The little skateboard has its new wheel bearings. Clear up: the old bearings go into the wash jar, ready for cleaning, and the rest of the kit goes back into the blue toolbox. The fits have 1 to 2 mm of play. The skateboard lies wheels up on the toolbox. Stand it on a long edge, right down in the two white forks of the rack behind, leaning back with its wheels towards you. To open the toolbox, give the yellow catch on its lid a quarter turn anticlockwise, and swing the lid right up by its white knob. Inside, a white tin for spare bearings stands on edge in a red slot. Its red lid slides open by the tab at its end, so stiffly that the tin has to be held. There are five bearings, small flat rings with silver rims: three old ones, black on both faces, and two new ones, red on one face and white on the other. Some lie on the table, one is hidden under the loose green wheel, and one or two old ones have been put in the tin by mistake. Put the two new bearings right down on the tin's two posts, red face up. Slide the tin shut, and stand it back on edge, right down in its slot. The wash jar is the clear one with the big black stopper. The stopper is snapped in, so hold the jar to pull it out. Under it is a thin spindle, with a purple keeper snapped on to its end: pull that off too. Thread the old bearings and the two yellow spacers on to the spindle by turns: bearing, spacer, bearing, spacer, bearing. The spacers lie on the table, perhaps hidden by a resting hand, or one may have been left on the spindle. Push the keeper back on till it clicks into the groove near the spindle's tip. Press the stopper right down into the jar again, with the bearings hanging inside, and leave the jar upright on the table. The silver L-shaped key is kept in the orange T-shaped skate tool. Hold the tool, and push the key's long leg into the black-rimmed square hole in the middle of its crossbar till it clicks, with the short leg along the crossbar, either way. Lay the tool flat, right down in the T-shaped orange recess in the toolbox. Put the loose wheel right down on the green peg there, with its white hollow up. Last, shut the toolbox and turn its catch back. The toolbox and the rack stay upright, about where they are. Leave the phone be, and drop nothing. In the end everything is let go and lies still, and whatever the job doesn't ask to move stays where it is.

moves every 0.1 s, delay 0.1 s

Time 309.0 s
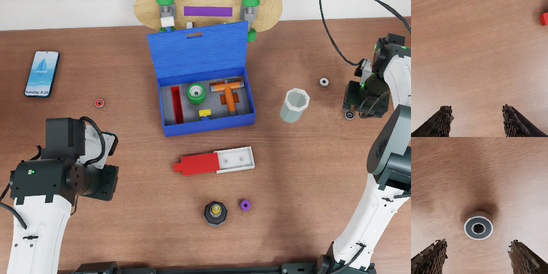C569 R600718351501600501596500472049 L444683297505597525598500478041

R500511500
R500509499
R500508500
R500508500
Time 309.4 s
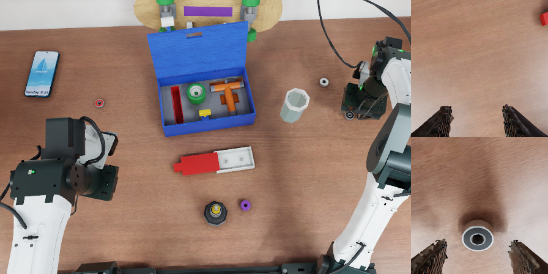C569 R600721352501600501596500472049 L444683297505597525598500478041

R500509500
R500509499
R500507500
R500504500
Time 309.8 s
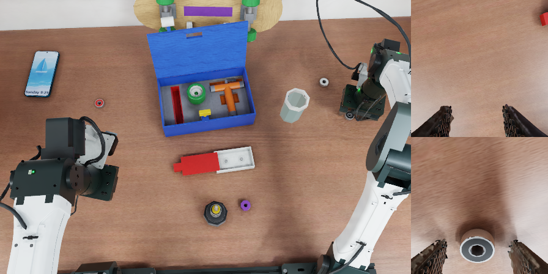C569 R600724352501600501596500472049 L444683297505597525598500478041

hold
hold
hold
R500500500500500500460
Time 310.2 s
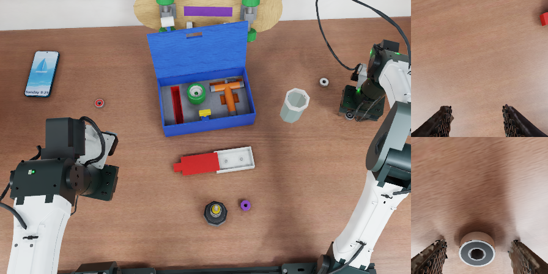C569 R600724352501600501596500472049 L444683297505597525598500478041

R500500500500500500460
R500500499500500500473
R500501499500500500476
R500500499500500500476
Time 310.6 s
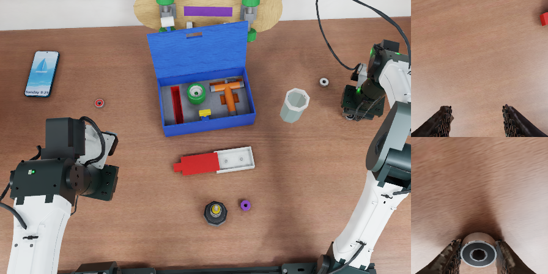C569 R600724352500600501596500472025 L444683297505597525598500478041

R500500499500500500476
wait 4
R502495505502500499490
R504490511504500498490
R499473508504498498490
R494456504504497499490
R483453498505492499490
R474453496508488498490
R467456490508484498490
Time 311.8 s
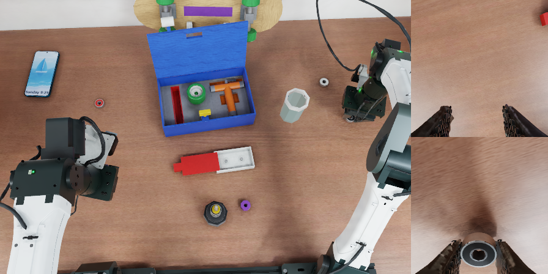C569 R598720349499600498596500473025 L444683297505597525598500478042

R461464486506482498490
R461470483505482498490
R462472482505482499490
R474475490505487499490
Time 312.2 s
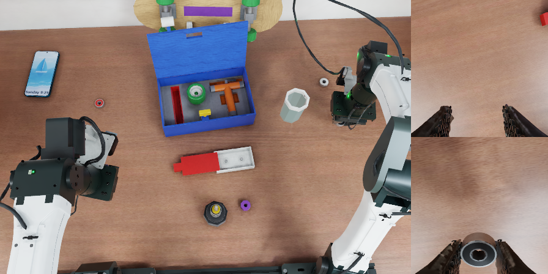C569 R585713340500600499599500490025 L444683297505597525598500478042

R474474490505487499490
R470475486505486499490
R463473482505483499490
R472474490505487499490
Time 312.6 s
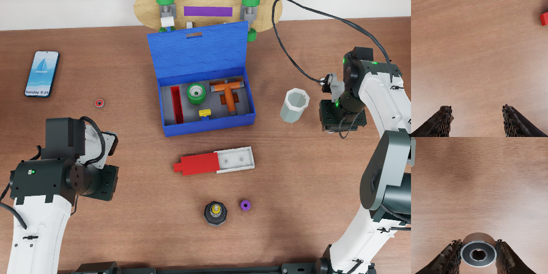C569 R576710334500600500600501502025 L444683297505597525598500478042

R473475489505487499490
R471477483503486499490
R464475478503484499490
R474477486504487499490
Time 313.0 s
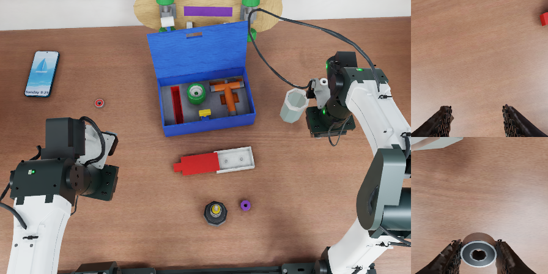C569 R567706329499600500599500515025 L444683297505597525598500478042

R475477485504488500490
R472478481503487500490
R464476477503484500490
R473478484504487500490
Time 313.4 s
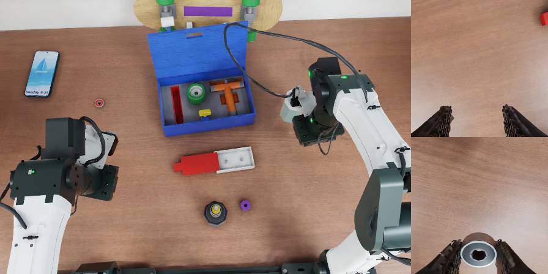C569 R558702323499600500596501527025 L444683297505597525598500478042

R474479484504488500490
R472480480503487500490
R465478475503484500490
R475480483504489500490
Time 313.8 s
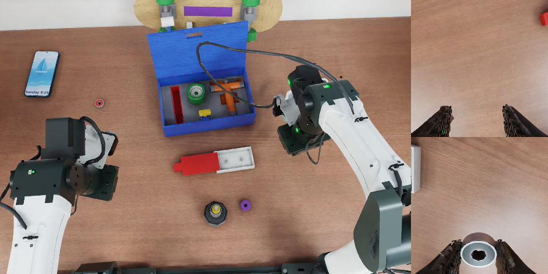C569 R549699317499600500592501540025 L444683297505597525598500478042

R476480483504489500490
R473480480503488500490
R466478475503486500490
R476480483504491500490
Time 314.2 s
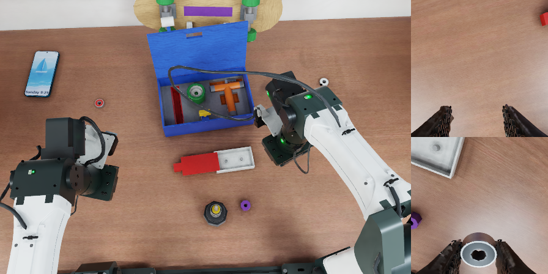C569 R542696312499600499586501550025 L444683297505597525598500478042

R476481484504491501490
R473481481504490501490
R466480477504487501490
R464478477505486502490
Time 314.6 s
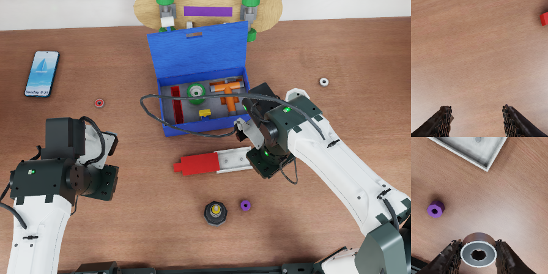C569 R531694303500600498578501563025 L444683297505597525598500478042

R463476478505487502490
R462473479505487503490
R473476489506492503490
R474477489505492503490
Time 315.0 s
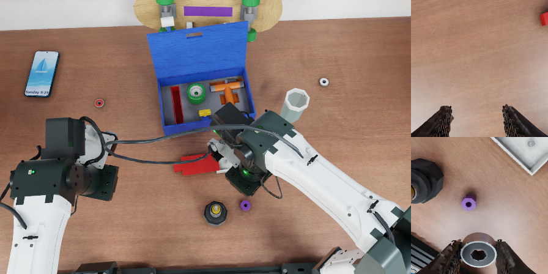C569 R521691295501600498568501574025 L444683297505597525598500478042

R471476485504490503490
R464475481504488503490
R472480487504491502490
R476485488503492502490
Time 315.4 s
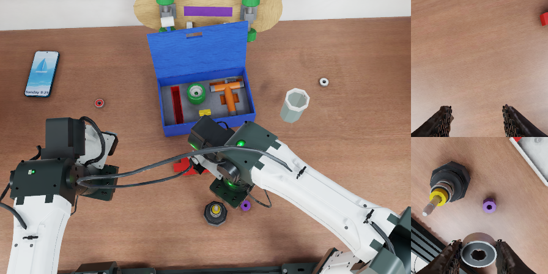C569 R512687289500600499559501581025 L444683297505597525598500478042

R478487489503493502490
R477487489503493502490
R480487490502494502490
R485488494502495502490
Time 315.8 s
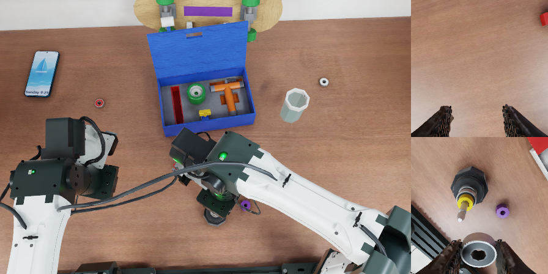C569 R507686285500600499553501585025 L444683297505597525598500478042

R489492497502497502490
R492496499503498502490
R493498499502498502490
R494501498502498502490
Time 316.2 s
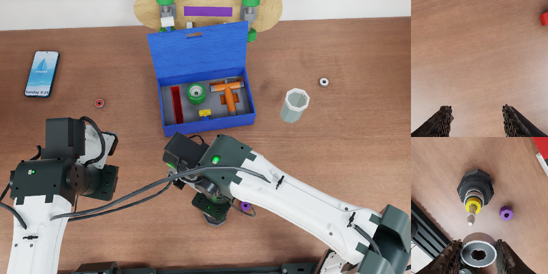C569 R505686285499600499551501586025 L444683297505597525598500478042

R497503497
R498505496
R498502497
R498499497
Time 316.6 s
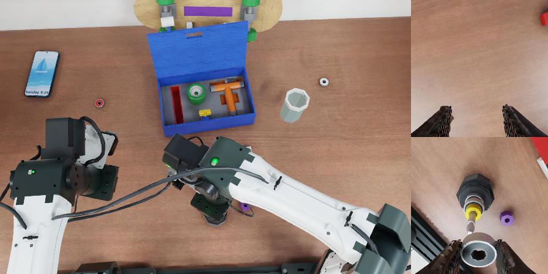C569 R505689285499600499551501586025 L444683297505597525598500478042

R498497497
R497496497
R497496497
R498496498
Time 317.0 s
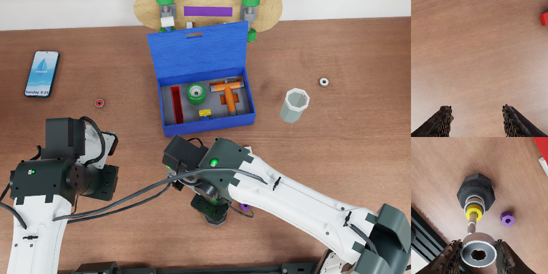C569 R505689285499600499551501586025 L444683297505597525598500478042

R499496500
R499496500
R499496500
R499496501
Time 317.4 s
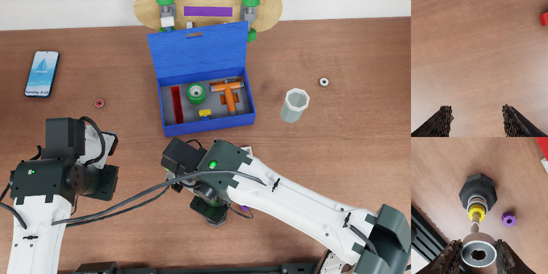C569 R504689284499600499550501587025 L444683297505597525598500478042

R500496501
R500496501
R500496501
R500496501
R499496501
R499497501
R499498501
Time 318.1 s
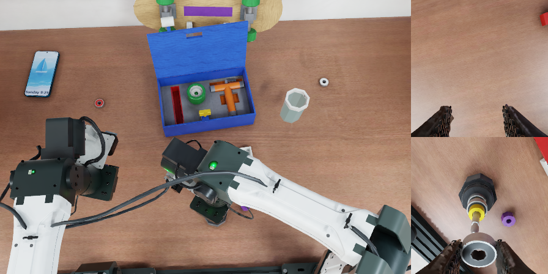C569 R504688284499600500550500587025 L444683297505597525598500478042

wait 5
R501504499
R501507498
R502510496
R504511496
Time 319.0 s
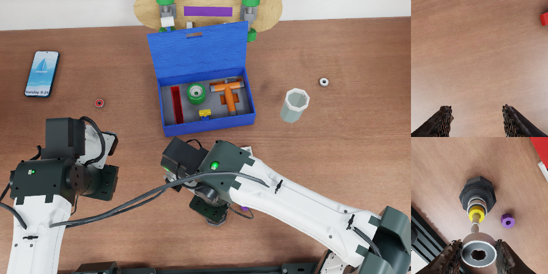C569 R504688285497600502550500586025 L444683297505597525598500478042

R506514494499500497490
R505515493
R505516493
R505514493
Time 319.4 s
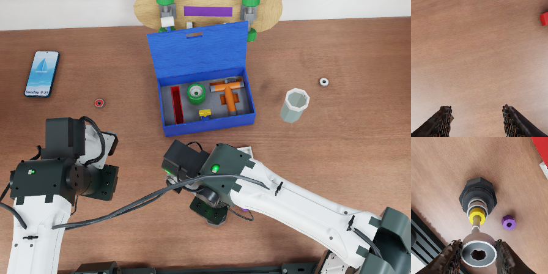C569 R504690284497600502550500586025 L444683297505597525598500478042

R505511495
R505509495
R504508496
R504509496
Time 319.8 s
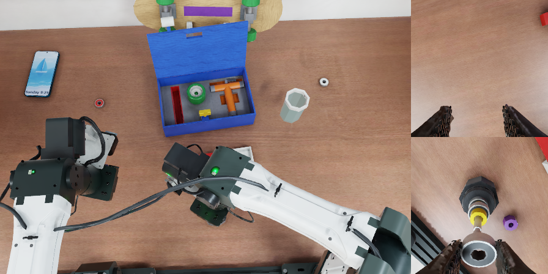C569 R504691284497600502551500586025 L444683297505597525598500478042

R504509496
R503507497
R502504498
R501502499
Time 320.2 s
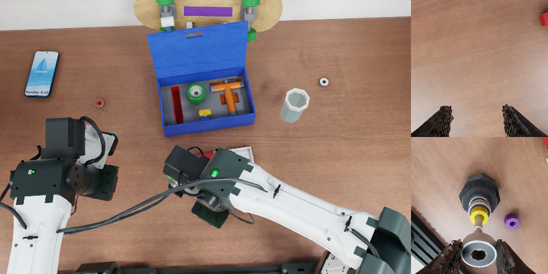C569 R505692283499600501550500586025 L444683297505597525598500478042

hold
hold
hold
R500503500
R499506500
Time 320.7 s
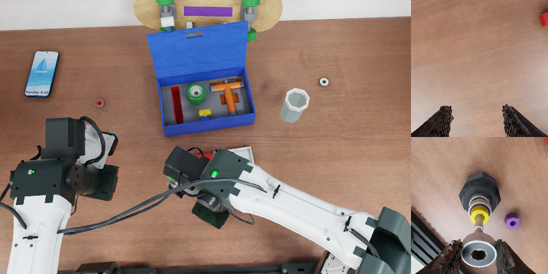C569 R505693283499600501550500586025 L444683297505597525598500478042

R500507500
R500508500
R501509500
R501508500
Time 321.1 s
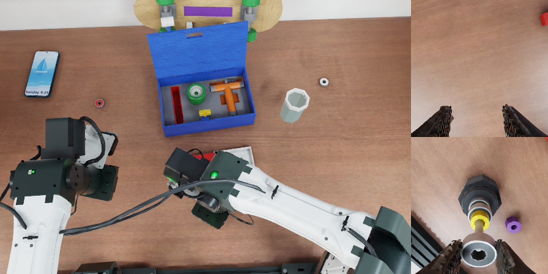C569 R505695283498600501550500586025 L444683297505597525598500478042

R501508500
R501509500
R501508500
R501509500
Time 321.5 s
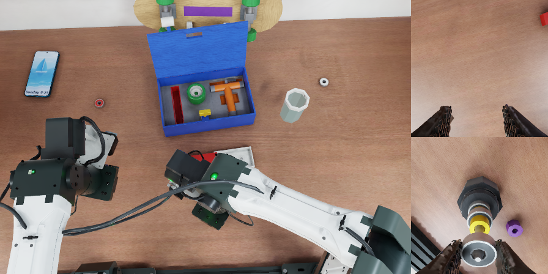C569 R505697283498600502550500586025 L444683297505597525598500478042

R501510500
R501510500
R501510500
R501511500
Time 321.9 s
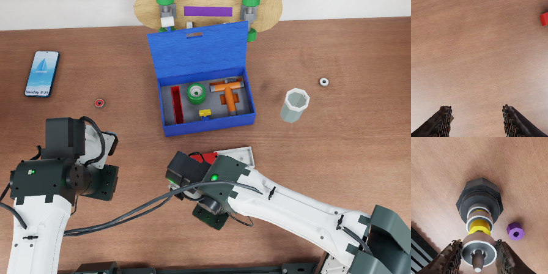C569 R505699283498600502550500586025 L444683297505597525598500478042

R501511500
R502509499
R502507500
R501506500
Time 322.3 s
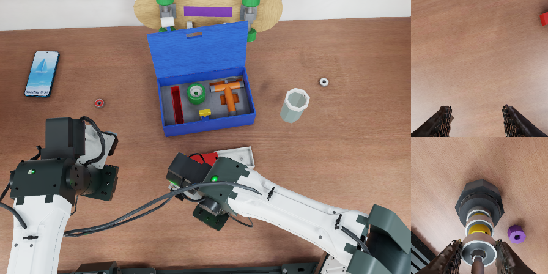C569 R505700283497600502550500587025 L444683297505597525598500478042

R501506500
R501506500
R501506500
R501505500
R501504500
R501502500
